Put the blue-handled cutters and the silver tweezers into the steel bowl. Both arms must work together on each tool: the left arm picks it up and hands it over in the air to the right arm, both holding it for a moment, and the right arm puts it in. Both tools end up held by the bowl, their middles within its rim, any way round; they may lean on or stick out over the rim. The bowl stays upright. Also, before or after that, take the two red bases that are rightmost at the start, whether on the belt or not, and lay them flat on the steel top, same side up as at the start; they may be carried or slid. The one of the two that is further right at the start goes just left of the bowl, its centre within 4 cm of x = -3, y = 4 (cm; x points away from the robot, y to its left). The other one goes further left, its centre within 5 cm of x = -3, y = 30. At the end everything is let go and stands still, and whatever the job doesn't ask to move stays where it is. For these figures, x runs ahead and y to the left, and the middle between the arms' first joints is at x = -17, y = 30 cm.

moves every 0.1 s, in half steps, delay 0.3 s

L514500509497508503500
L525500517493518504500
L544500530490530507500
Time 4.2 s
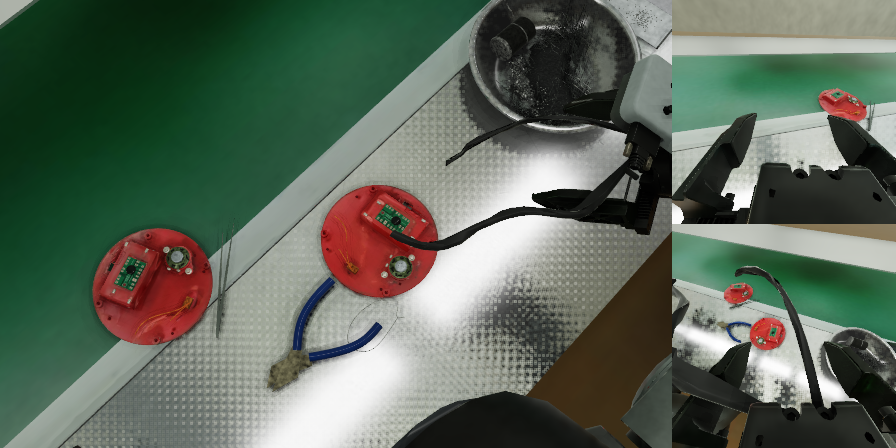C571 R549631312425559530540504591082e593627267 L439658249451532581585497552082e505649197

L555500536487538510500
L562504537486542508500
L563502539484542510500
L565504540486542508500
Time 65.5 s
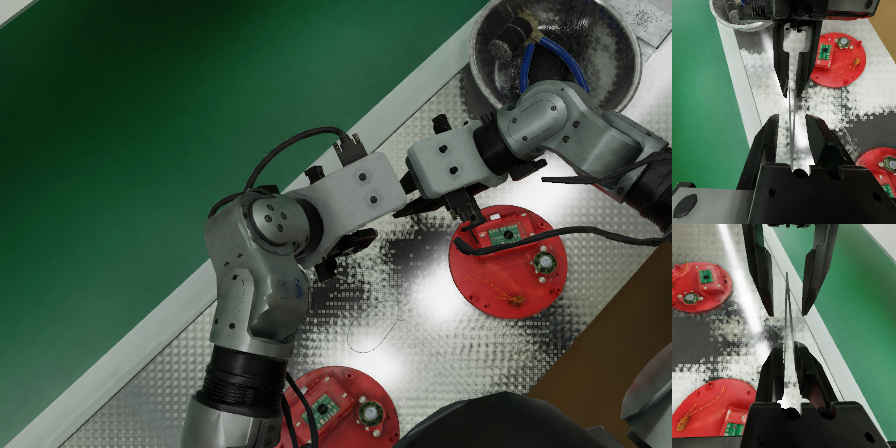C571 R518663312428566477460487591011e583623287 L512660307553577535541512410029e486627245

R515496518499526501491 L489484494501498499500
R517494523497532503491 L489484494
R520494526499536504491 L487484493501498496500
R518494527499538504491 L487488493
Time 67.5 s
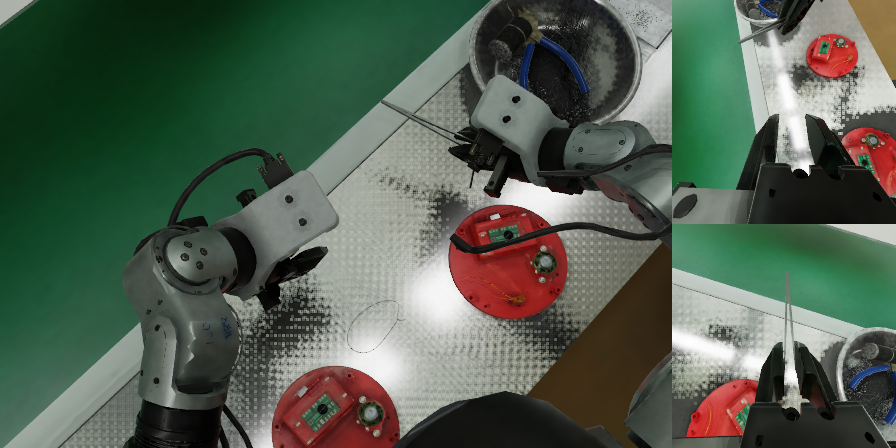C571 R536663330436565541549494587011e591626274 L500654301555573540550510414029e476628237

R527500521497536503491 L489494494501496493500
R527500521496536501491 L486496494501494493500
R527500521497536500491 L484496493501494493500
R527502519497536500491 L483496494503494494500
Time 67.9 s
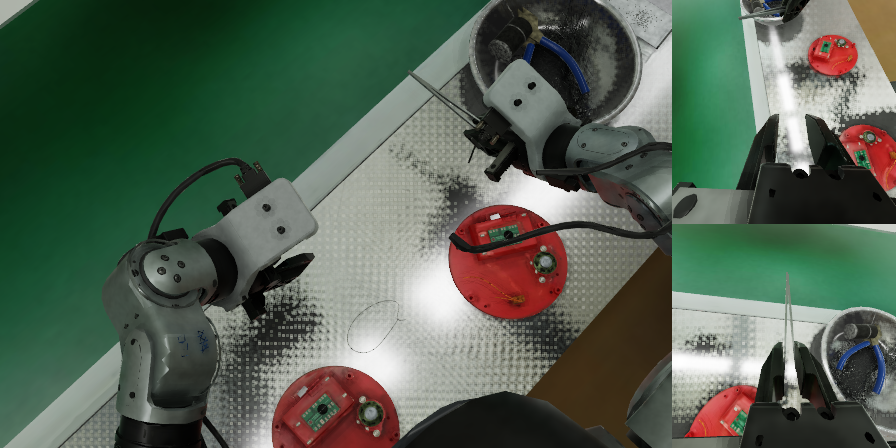C571 R541663334446565554567494574011e588630273 L497654299555572542553508416029e473628235

R527504519497536500491 L483496494503494494500
R528502520496534501491 L483496494503494494500
R528502520496534501491 L483496494503494494500
R530506519494536500491 L483496494501494493500
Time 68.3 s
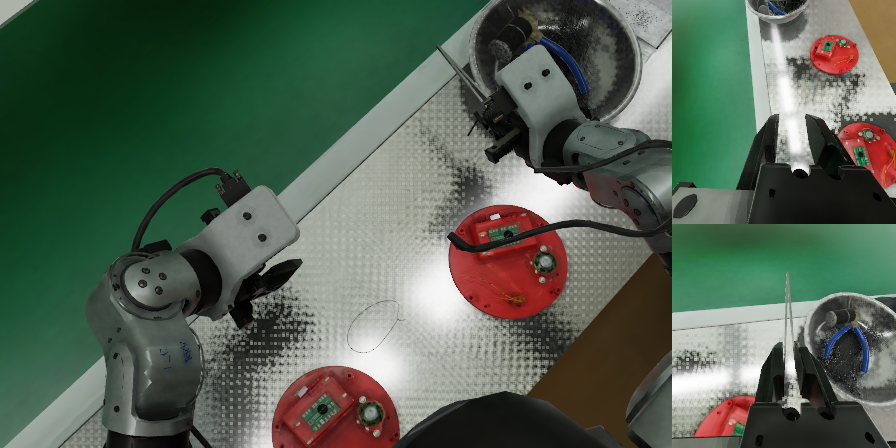C571 R545662338459565564582496557011e584634272 L494654298556570544556507418029e472628232

R528508517494536500491 L483494494501494493500
R531508517494536500491 L480496494501494493500
R531508517496536499491 L479498493501492493500
R528508517496536499491 L482498493501492493500
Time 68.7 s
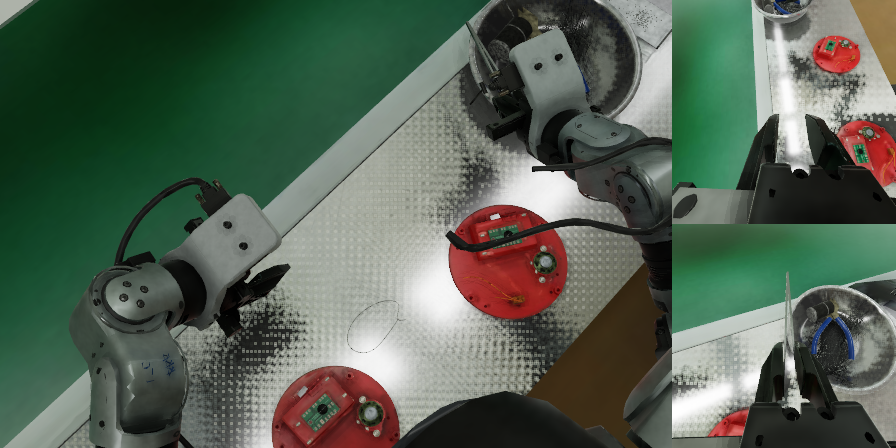C571 R549662342470565570591497541011e580637273 L491654297556569546559506419029e472629231

R528510517494536497491 L482496493501492493500
R532510519494536497491 L483494494503494494500
R523508509494522497491 L487496496503496494500
R520508509497520497491 L489496497503496494500
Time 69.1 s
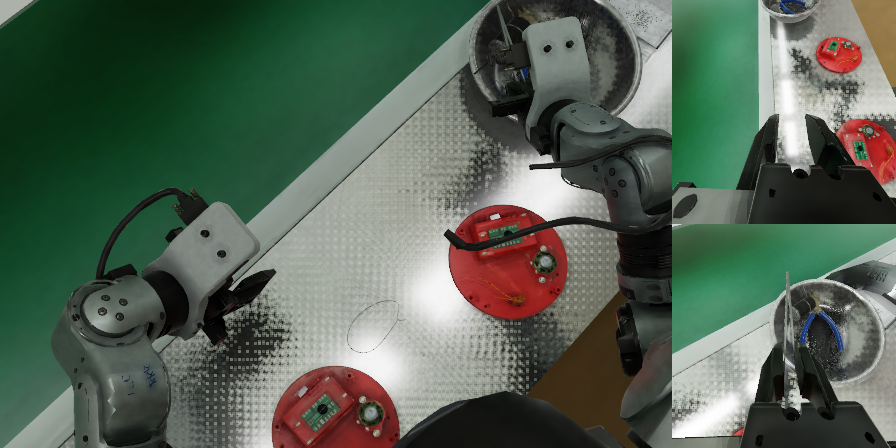C571 R553662345485566573598500520011e573639275 L488654295556567548563504422029e471630229

R518508510497522497491 L487496496503496494500e489494489
R514506511499520499491 L487498496501496496500e489494489
R514504511499520499491 L489498494501496496500
R514504511499520499491 L492496497
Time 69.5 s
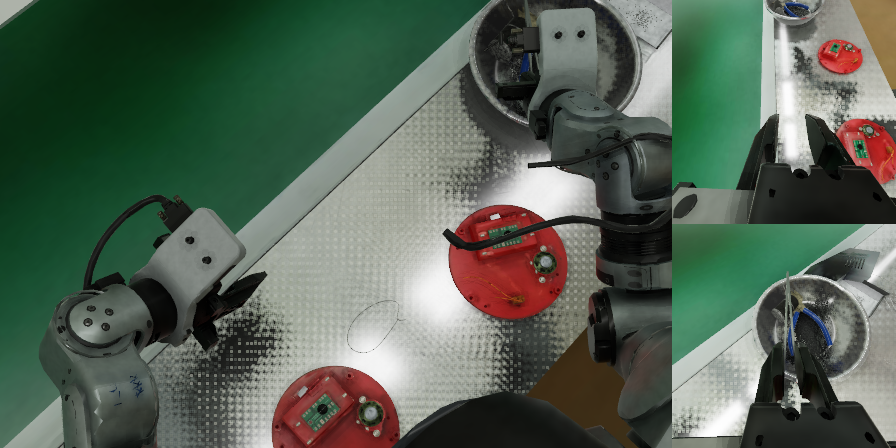C571 R557663348498568573600500503011e567640277 L486654295556565551565503424029e470630227

R510504513499520499491 L489496497501496496500
R508504509499514496491 L490496499
R507504507499512496491 L490496499501496496500
R506504509500512497491 L489498497501496496500
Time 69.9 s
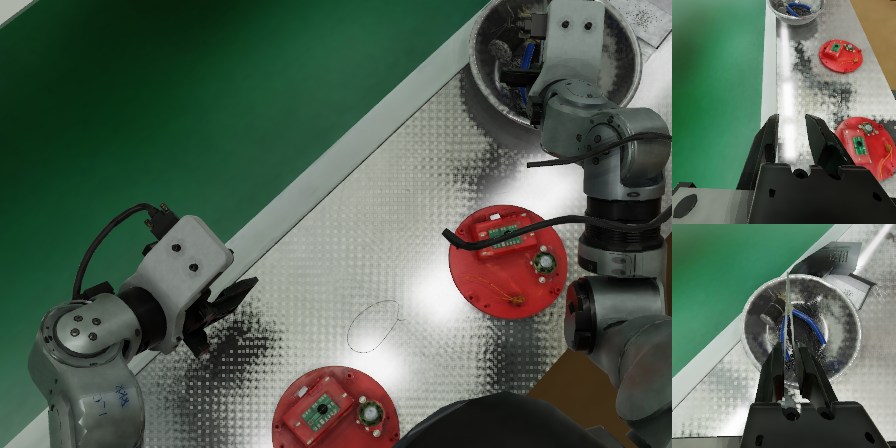C571 R560664350508569572599500489011e563640279 L484654294556564552566502425029e469629225

R504502510500512500491 L489498497501496496500
R503502509499512499491 L490498496
R503502509500510497491 L490496496500496497500
R503502509500508497491e500496506 L492496497
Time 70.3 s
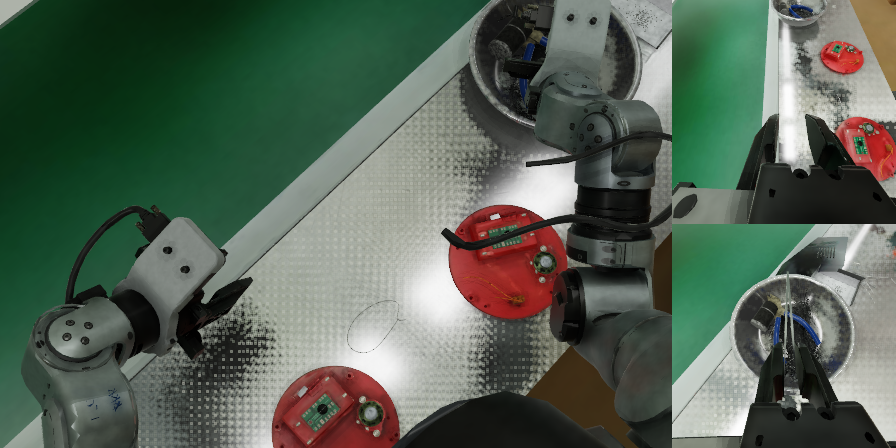C571 R563664351516570570598500478011e560639281 L482654293556563553567502426029e469629225

R499502507500506497491 L492496497
R491502508501504499491 L492496497501496496500
R491500508501504499491 L492498497
R493500510501504499491 L492498497
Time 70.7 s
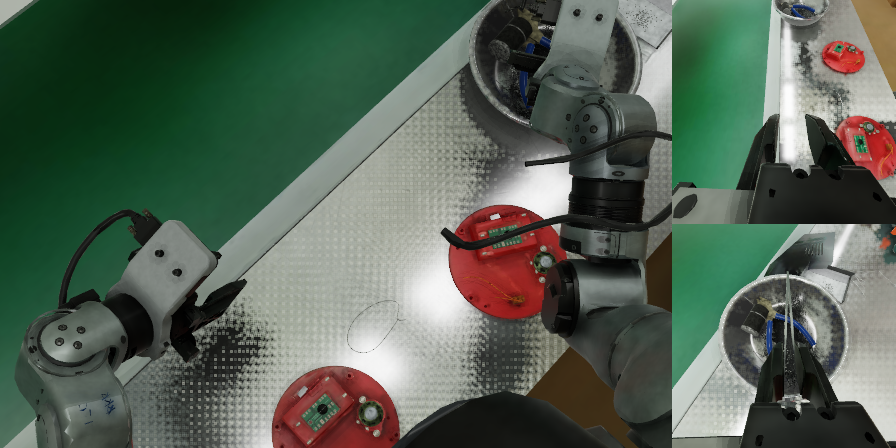C571 R565665352522571567595499470011e558639282 L481654293556563553568501427029e469629224

R494500508501506499491 L492496497
R499500507501506499491 L492496497500496497500
R499498507 L494498497
R494500506500500497491 L493498499
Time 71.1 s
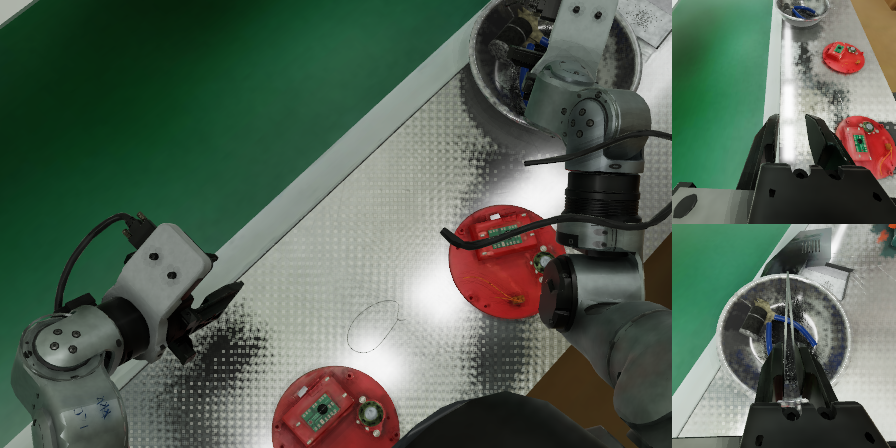C571 R565666353524571566594499466011e558638283 L480654292556563554569501428029e468630223

R494500506501500496491 L493498499501496496500
R496500507503502497491 L492498497
R496500507 L493498499
R493500504 L494496500
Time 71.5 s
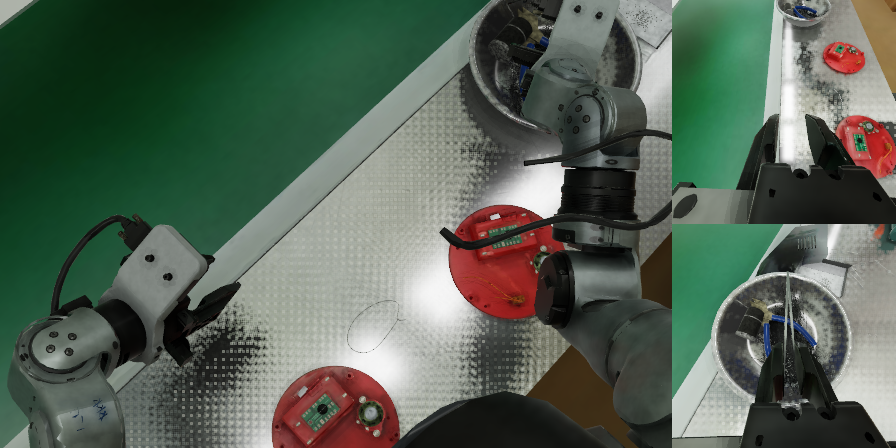C571 R566667354526572564593500462010e557638284 L480654292556562555570500428029e468630223

R491496506 L494498500
R490496504 L497496500
R491496503 L497496500
R491494506
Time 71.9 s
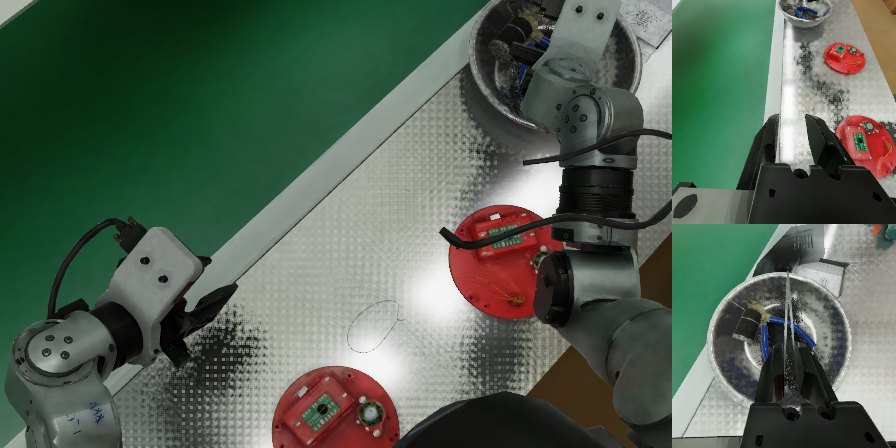C571 R567668354528572564592500460010e557638284 L479655292556562555570499429029e468630223

R493494504
R494496503
R496496501
R499496501
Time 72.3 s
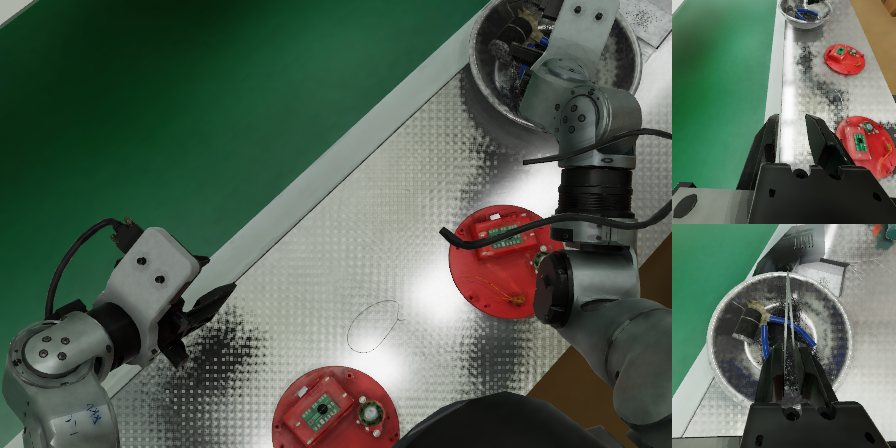C571 R566668354528571564592499461010e557638284 L479654292556561556571499429029e468630223

hold
hold
hold
R499510501
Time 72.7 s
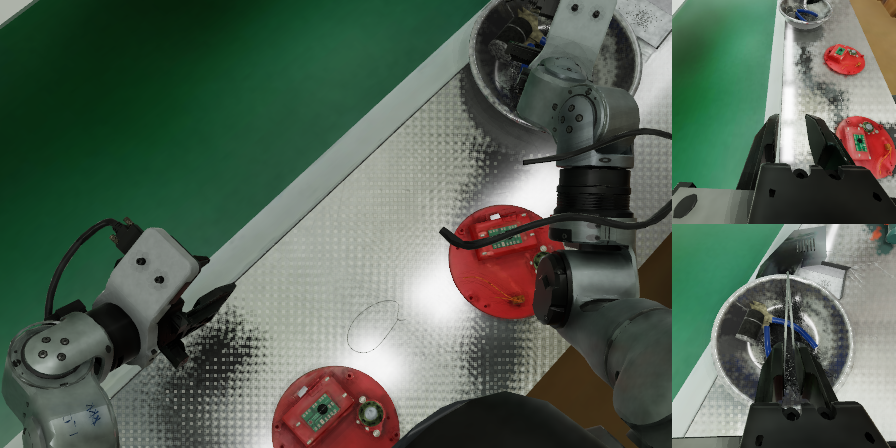C571 R566667355528571565592499461010e557638284 L479654292556561556571499429029e468630223

R497520503
R499528504
R499532501
R501532499
R503530497
R503526497
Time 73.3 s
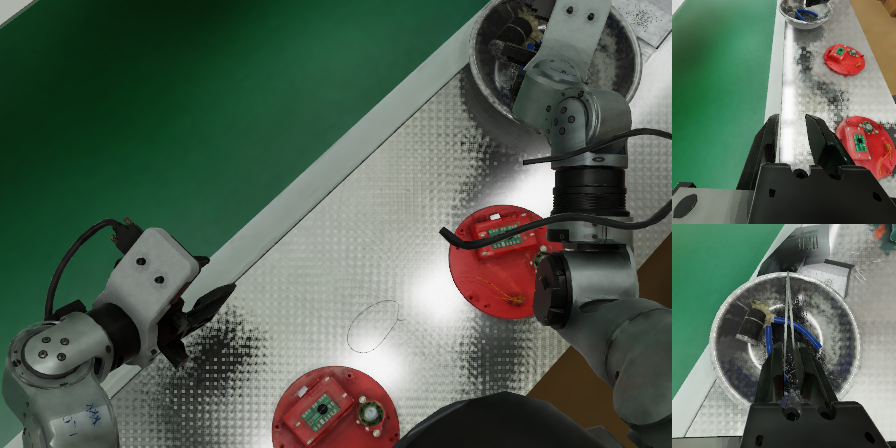C571 R565670355528570565592499461010e557638284 L479654292556561556571499429029e468630223

R503520497
R503514497
R503508497
R503508497499500499520
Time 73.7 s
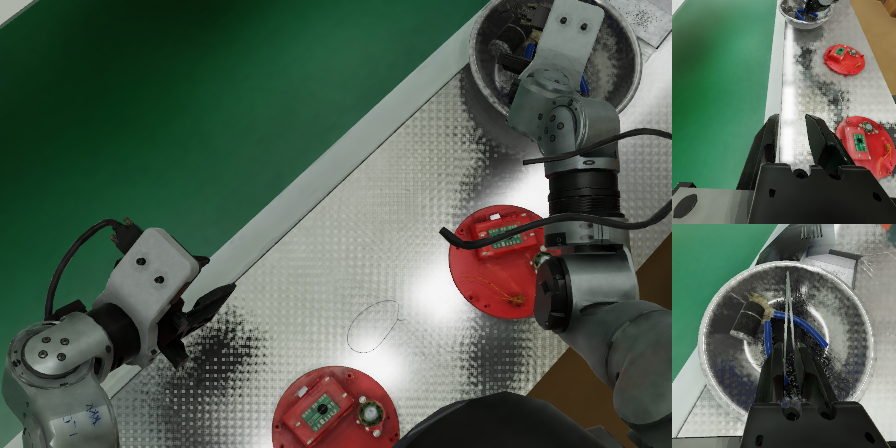C571 R565673356528570565592499461010e557638283 L479654292556561556571499429029e468630223

R503506497499500499520
R503506497499502499515
R501504496
R503502497
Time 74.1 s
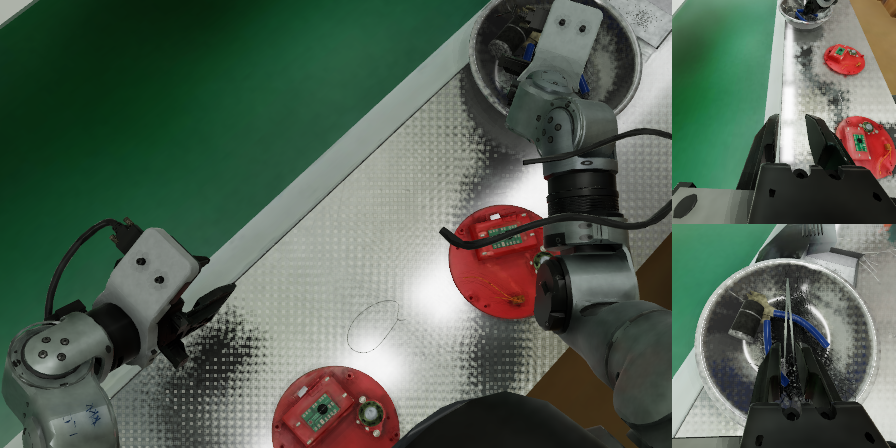C571 R565674356528570565592499461015e557638283 L479654292556561556571499429029e468630223

hold
hold
R501492499
R500484497
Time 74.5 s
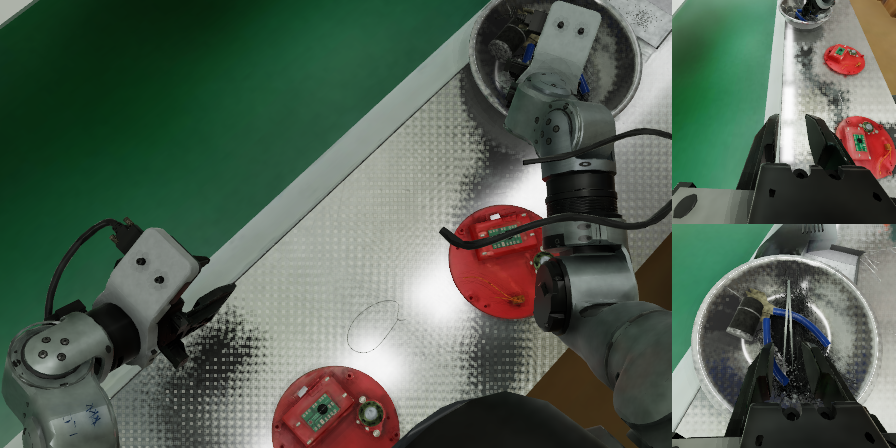C571 R565675355528571565592499461030e557638283 L479654292556561556571499429029e468630223

R497470494
R494462491
R490458493
R489460494
R490476496
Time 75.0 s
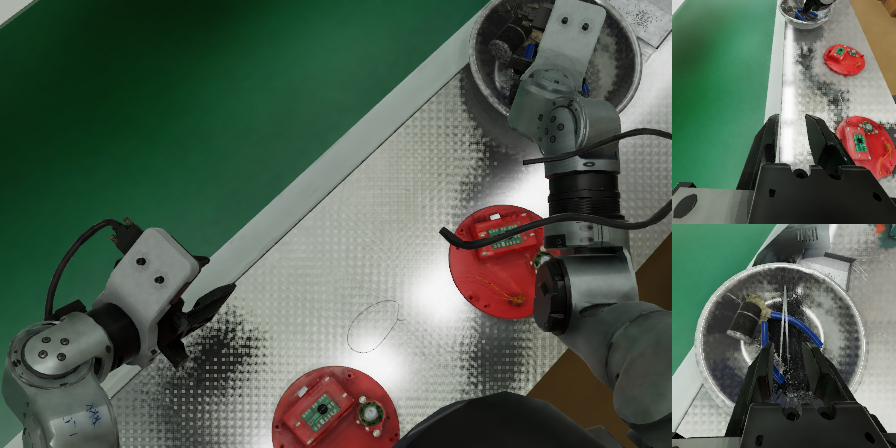C571 R566672355530570565592497461030e557638283 L479654292556561556571499429029e468630223

R494488497
R494498500
R493498501
R493500501
